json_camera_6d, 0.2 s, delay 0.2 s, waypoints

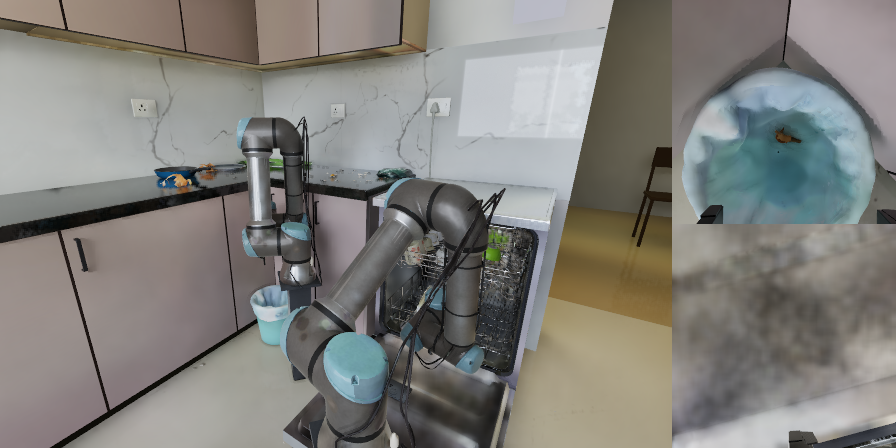R 391 454 1152, 27 75 60, -65 -32 69, 0. L -313 198 1626, 2 92 39, 98 -9 17, 87. Camera 1115, 0 -95 -30
{"right": {"position": [0.391, 0.454, 1.152], "rotation": [-0.708, 0.581, -0.401, -0.651, -0.318, 0.689], "gripper": 0.000}, "left": {"position": [-0.313, 0.198, 1.626], "rotation": [-0.196, -0.381, 0.904, 0.980, -0.095, 0.172], "gripper": 0.087}}

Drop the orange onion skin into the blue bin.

{"right": {"position": [0.457, 0.531, 1.005], "rotation": [-0.945, 0.184, -0.269, -0.325, -0.574, 0.751], "gripper": 0.000}, "left": {"position": [-0.354, 0.050, 1.538], "rotation": [-0.365, -0.458, 0.811, 0.930, -0.133, 0.343], "gripper": 0.087}}
